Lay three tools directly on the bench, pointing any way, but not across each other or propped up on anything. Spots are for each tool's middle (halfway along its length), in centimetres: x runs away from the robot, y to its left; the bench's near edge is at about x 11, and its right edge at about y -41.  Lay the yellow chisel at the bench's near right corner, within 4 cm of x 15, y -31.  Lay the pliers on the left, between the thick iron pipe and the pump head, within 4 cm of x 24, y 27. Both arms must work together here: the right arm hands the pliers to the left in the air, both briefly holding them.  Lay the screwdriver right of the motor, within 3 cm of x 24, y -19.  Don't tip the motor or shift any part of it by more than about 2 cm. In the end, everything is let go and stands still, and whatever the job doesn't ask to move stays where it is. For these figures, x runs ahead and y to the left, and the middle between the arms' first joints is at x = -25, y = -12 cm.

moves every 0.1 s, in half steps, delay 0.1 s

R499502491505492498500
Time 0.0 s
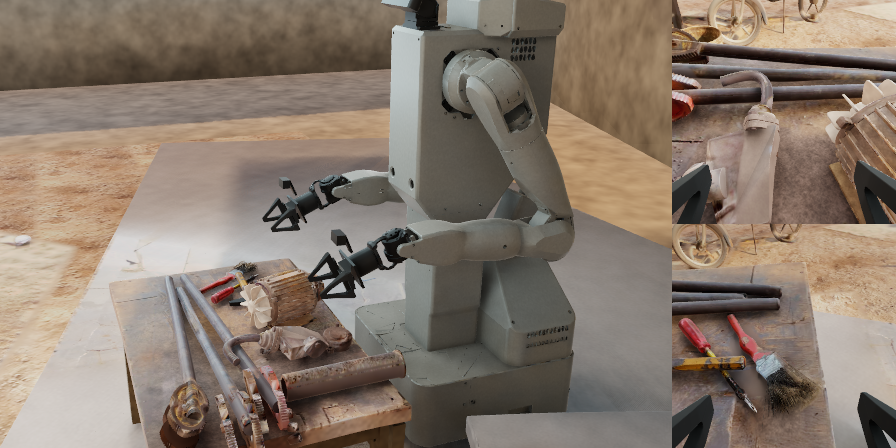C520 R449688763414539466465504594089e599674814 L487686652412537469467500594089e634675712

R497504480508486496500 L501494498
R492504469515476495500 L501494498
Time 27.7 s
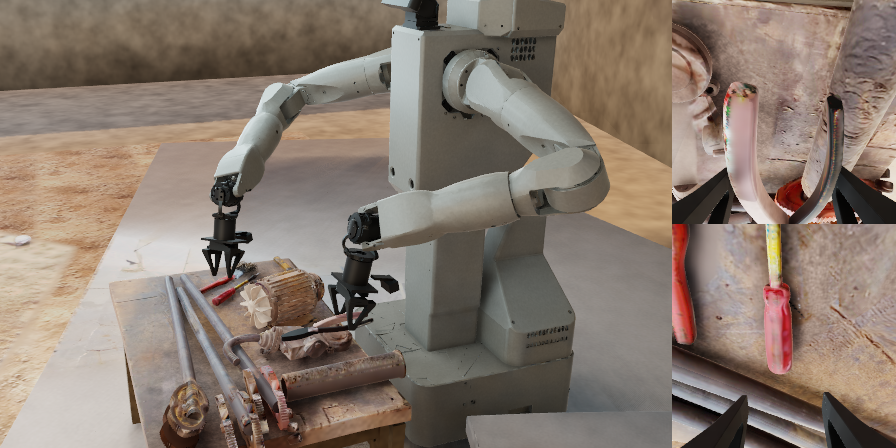C520 R423705708493597476588494453045e458616819 L505694621480597489542499409058e615608597

R504534518509498503500 L495524496
R501524515508500503500 L493520495
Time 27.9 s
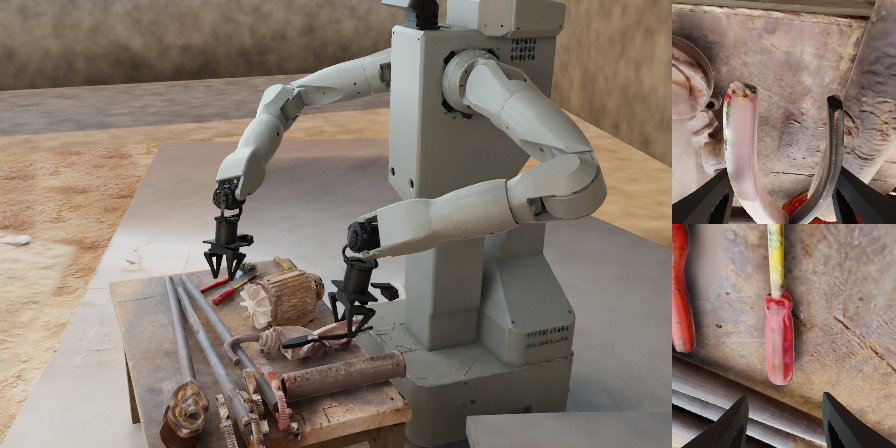C520 R424707709492597479589498454045e459617818 L504700622480598491542500409058e614612598

R496518516 L494516493
R498516516 L494518493
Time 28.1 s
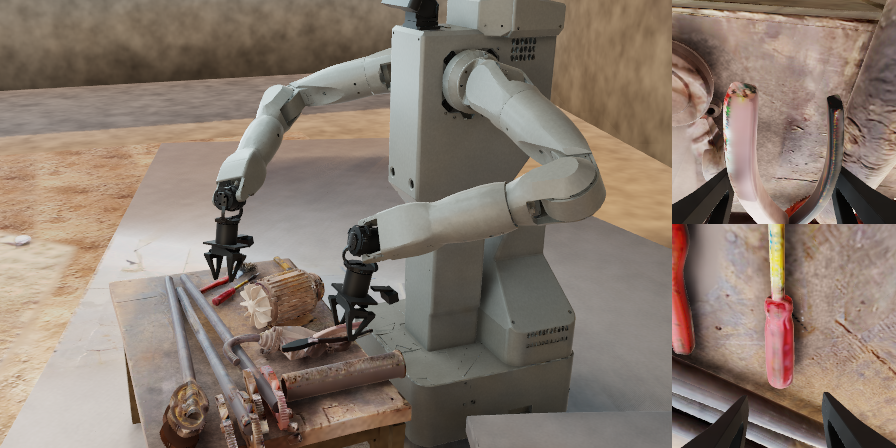C520 R424708709491597479589498454045e459617818 L504701623479597491542500409058e614613598

R501516515 L495516496
R501518515 L494512498
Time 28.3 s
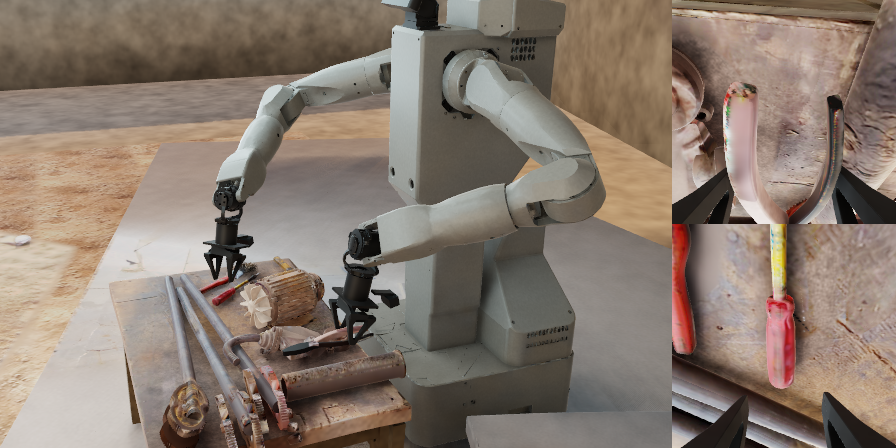C520 R424708709491597480589499454045e459617818 L505703622480597490542500409058e614613598

R500518517 L494510498
R501514513 L492510497
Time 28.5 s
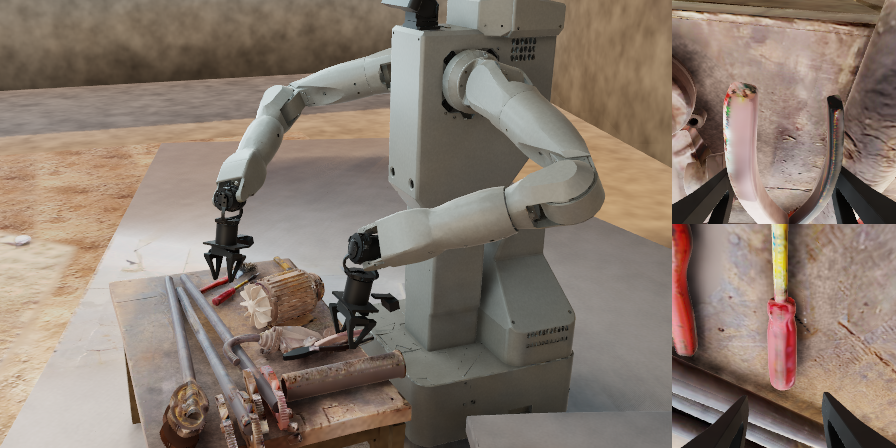C520 R424708709491598480589499454045e459617818 L505705621480597490542500409058e614614599

R499508508 L493510495
R499504504 L493504495
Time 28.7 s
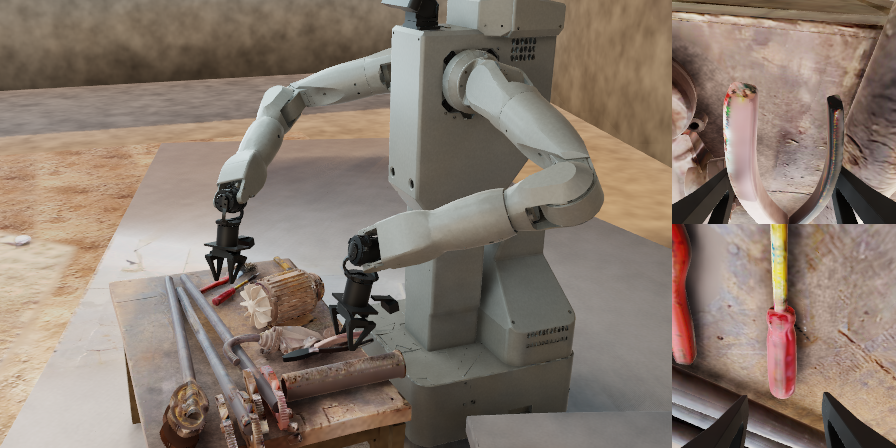C520 R424709710491598481589499454045e459618818 L505707621480597490542500409058e614615599

R497502503 L494498498
L492494497
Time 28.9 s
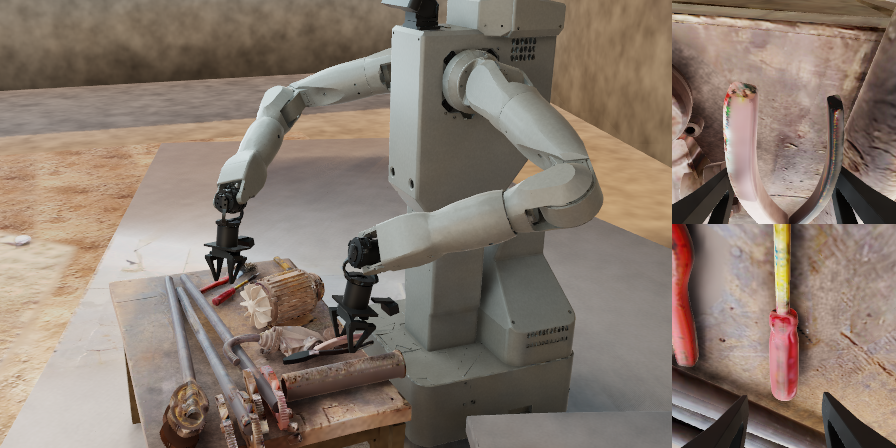C520 R424710710491598481589500454045e459618818 L505708621480598490542500409058e614616599

L493494495
L495494496
L495494496
L494494498
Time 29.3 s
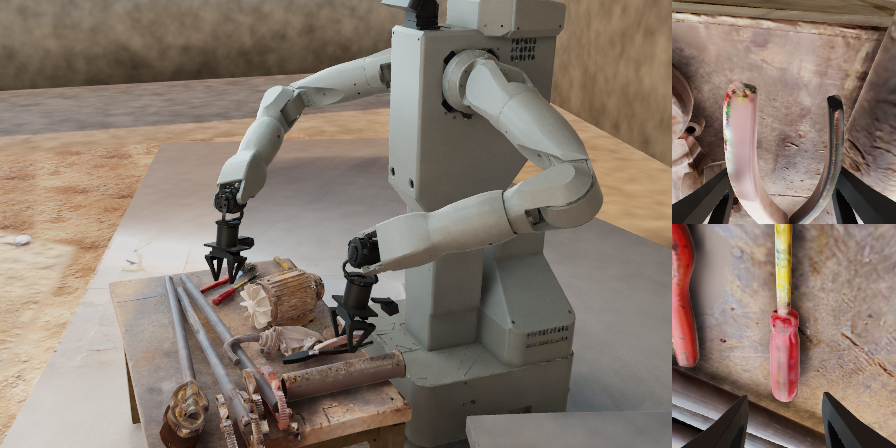C520 R424710710490598481589500454045e459618818 L505708621480597490542500409058e614616599

L496496499
hold
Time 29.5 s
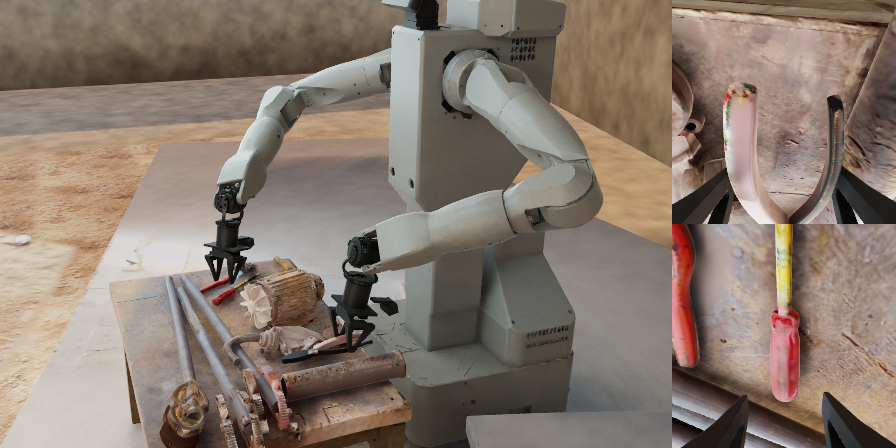C520 R424710710490598482589500454045e459618818 L504707621479597490543500409058e614616599

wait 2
R500524500498498499500 L499510502
R501546498497496501500 L497522503
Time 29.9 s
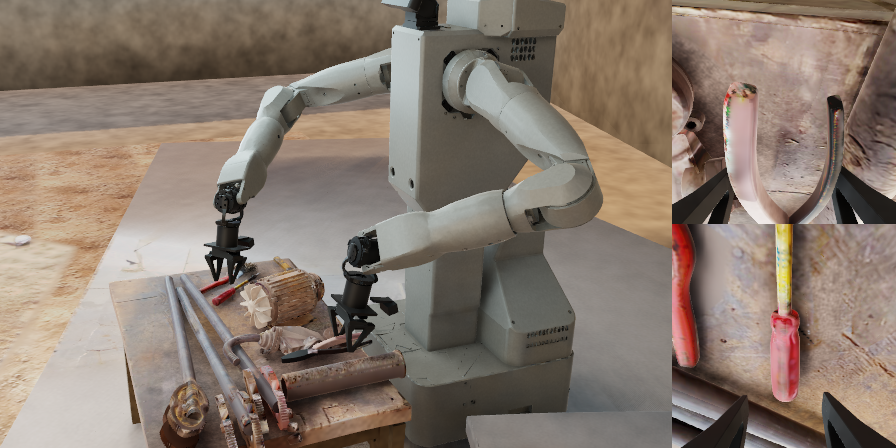C520 R424710710490598482589500454045e459618818 L504707621479597490542500409058e614616599

R502542501 L500520500
R510530497 L502532507
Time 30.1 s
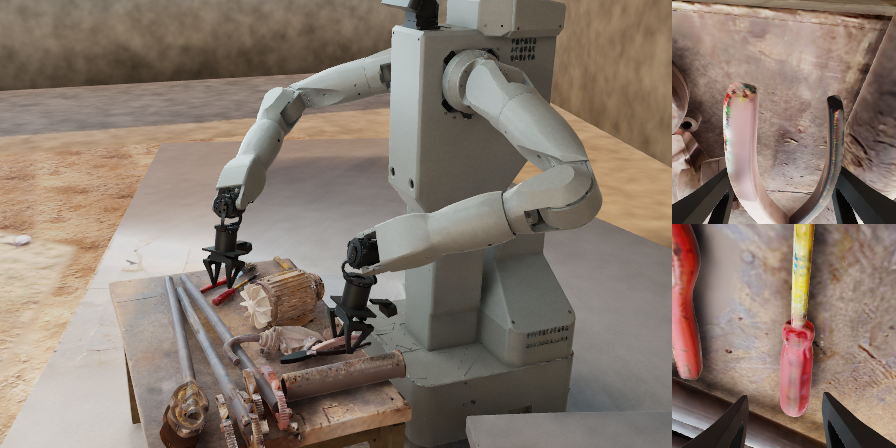C520 R422713711489598481589501455045e459619817 L504708621478597489542499409058e613617600

R505518493e510524495 L502538505
R501512492e510524497 L503534503
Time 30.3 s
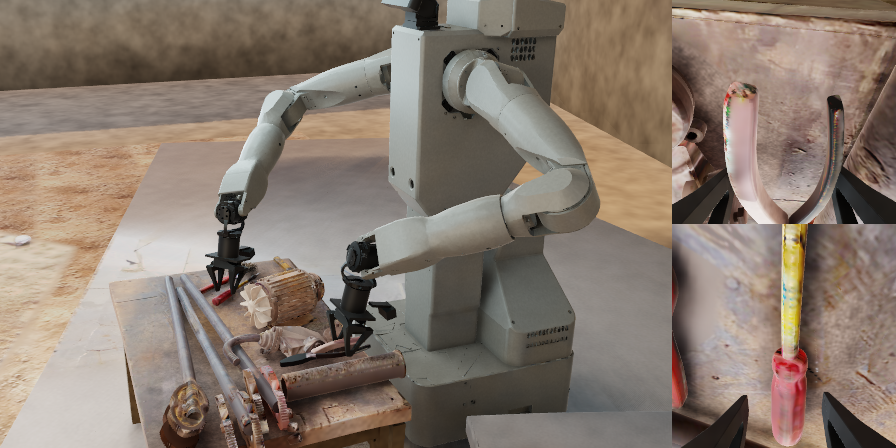C520 R424718712490598482589500455045e460620817 L503710622478597490542500409058e613619600

R503512497 L504530500
R508514503 L503526499
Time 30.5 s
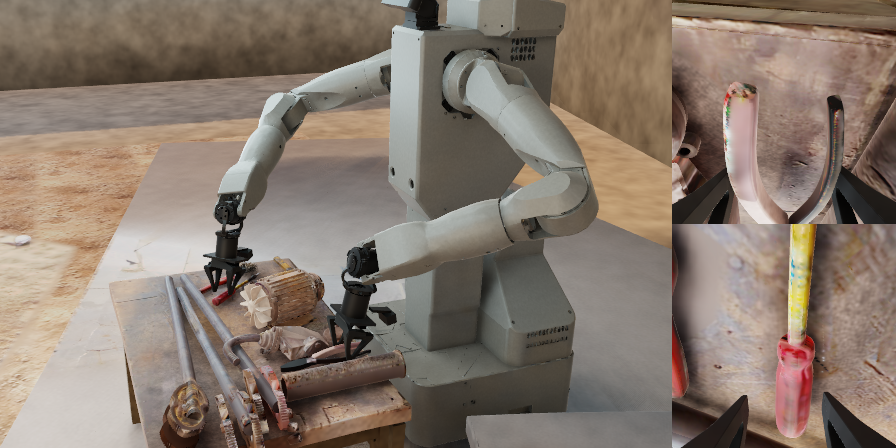C520 R423718711489597480589501455045e461623816 L504714622479597490542500409058e612621601

R503508499 L501522503
R500504496 L503520499
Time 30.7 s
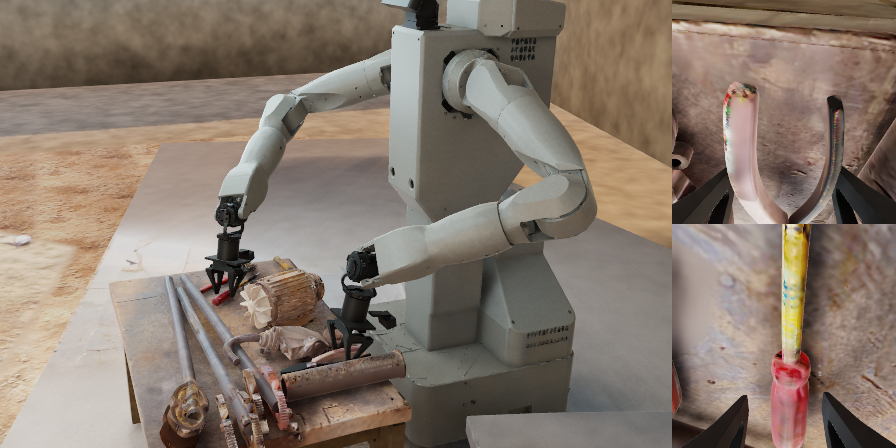C520 R424720711490598481589500455045e461623816 L503716622479597490542500409058e612622601

R500502496 L503514499
R501502496500498500460 L503514499
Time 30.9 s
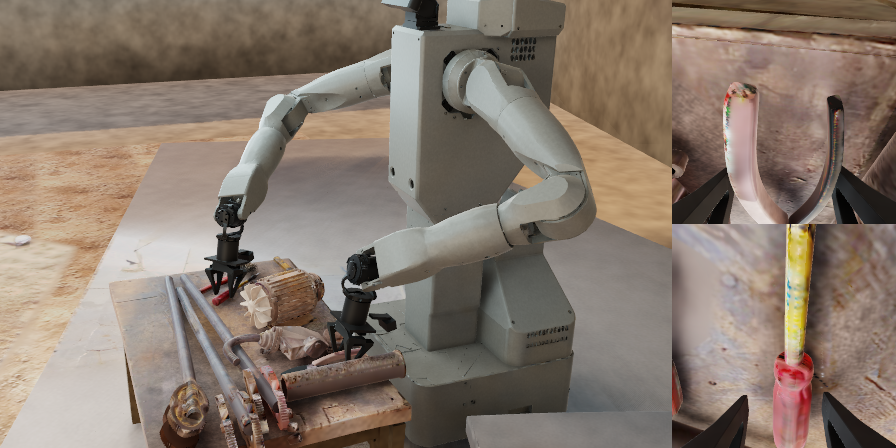C520 R423720711490598481589501455045e461623816 L504718622479597489542499409058e612622602

R501500496500500500460 L503514499
R501498496500500500470e506510502 L504516501
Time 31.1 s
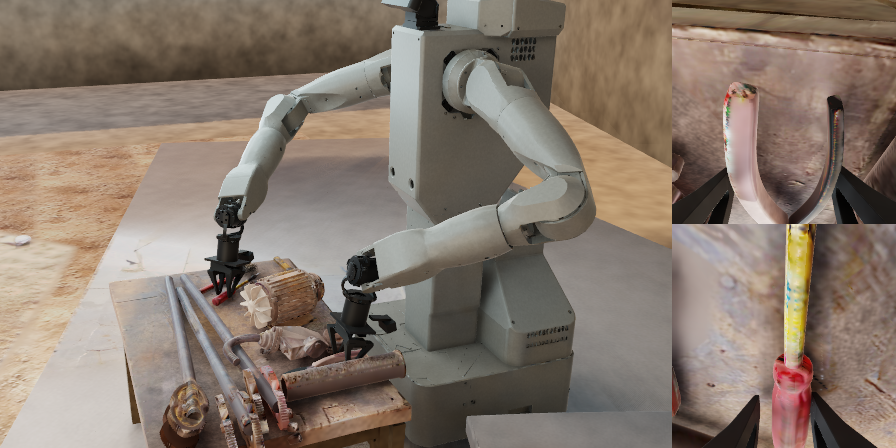C520 R423720711490598481589501455031e461623816 L504718621479597489542499409058e612623602

R501498496498500499478e506510502 L504518501
R503500497499500497479 L502512501
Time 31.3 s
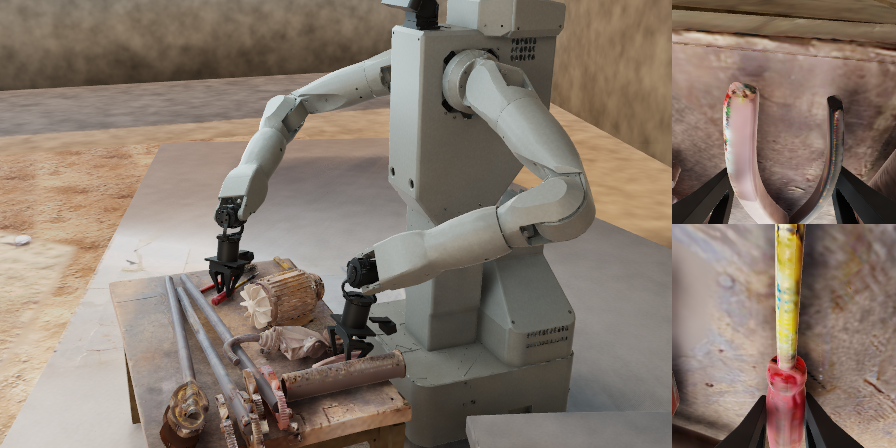C520 R423720711490598481590501456022e461624816 L504720621479597489542499409058e612623602

R499496497500500500479 L503506499
R500498500 L503502499
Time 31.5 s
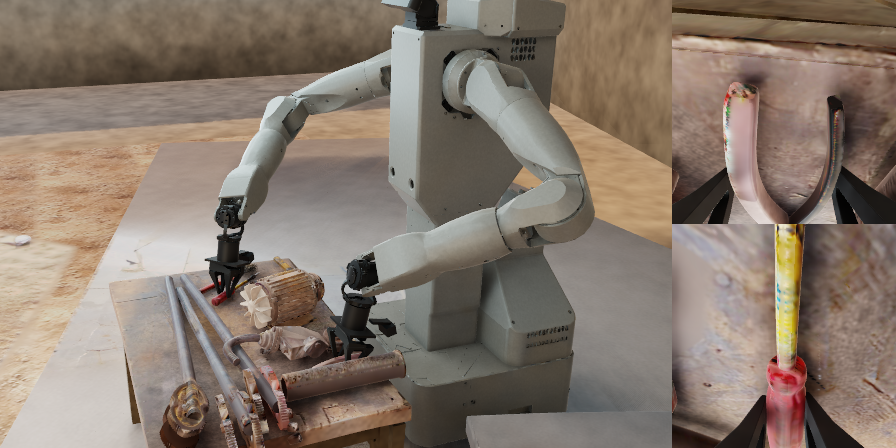C520 R424721711490598481590500455022e462625816 L504721622479597489542499409058e612624603

L502504501
L502504501
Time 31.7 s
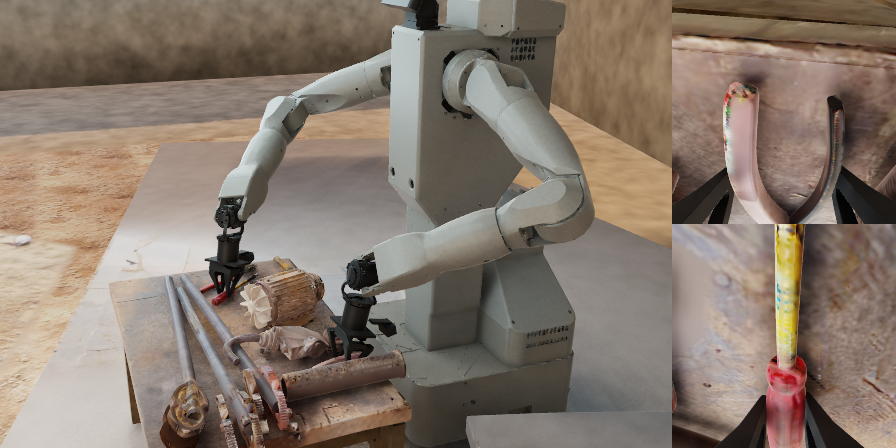C520 R424721711490598481590500455022e462625816 L504721622479597489542499409058e612624603

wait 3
R500482500 L501502503500500500514
R500464500500502500490 L501502503498500499506
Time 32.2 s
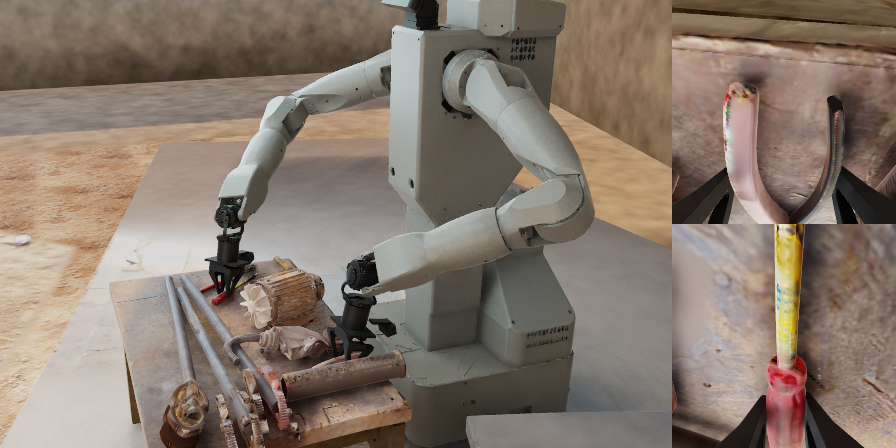C520 R424720711490598481590500456022e462625816 L504721622479597489542499409058e612624602

R507442498498514499490 L502500501498500499511
R512434502498524499490 L504502500501500498505
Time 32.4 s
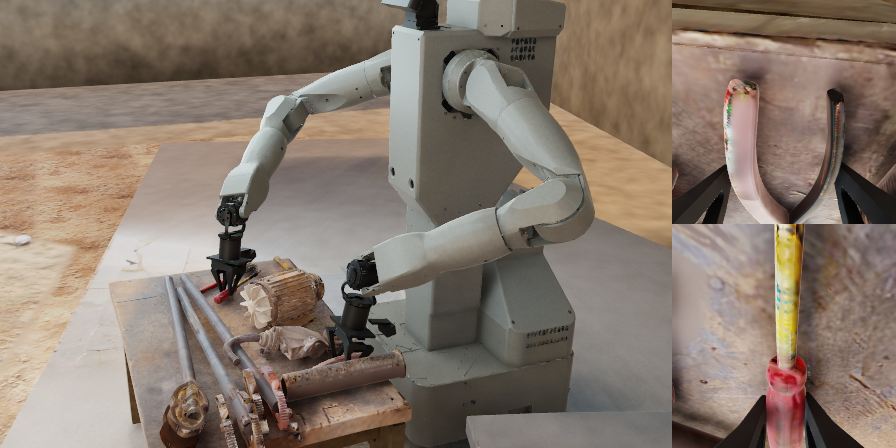C520 R425717711490598482589500454022e462624817 L503721621478597489543499410064e612624602

R526454505498530499490 L504482501
R539484510500532500490e503498520 L502464501
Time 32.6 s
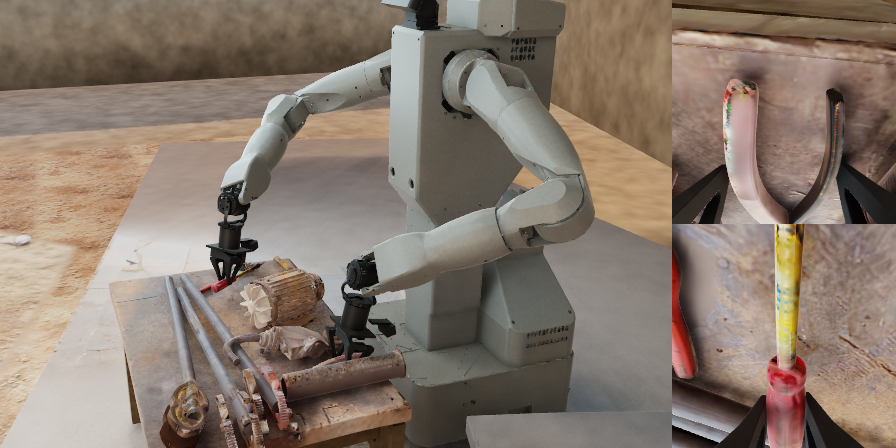C520 R425709711487598482583501445022e462624820 L503720622478597489543499410067e612624602

R551510512499534497490e503498514 L499440502
R547508511500530496490 L500424496
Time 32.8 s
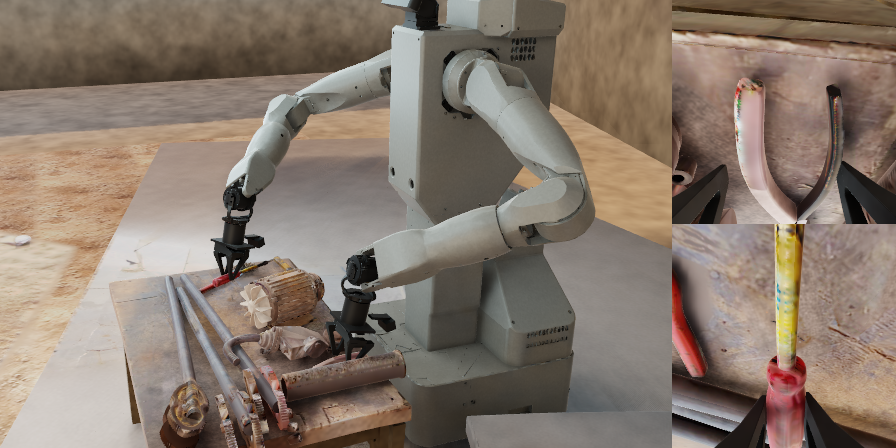C520 R426708711485597483577501437022e463625821 L503719623479597490543500410068e612623602

R515488499497522501490 L501442492
R513494499499522502490 L507444498
